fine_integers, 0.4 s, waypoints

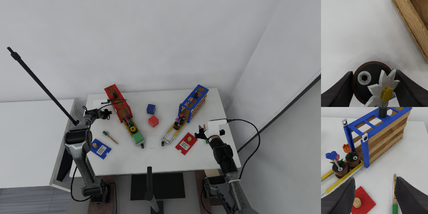R 253 -270 226, 82 7 -56, 9 -100 0, 45. L 482 352 40, 54 7 -84, 10 -99 -2, 45. Camera -150 -37 1032, 56 -1 -83, -4 -100 -2
25292,-26964,22642,-27441,-1210,-14473,4472,48212,35213,4031,-29675,-1438,-8795,4488

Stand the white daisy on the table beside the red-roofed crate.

25313,-26960,22663,-27444,-1221,-14472,4462,48659,35251,4026,-29694,-1629,-8908,4186
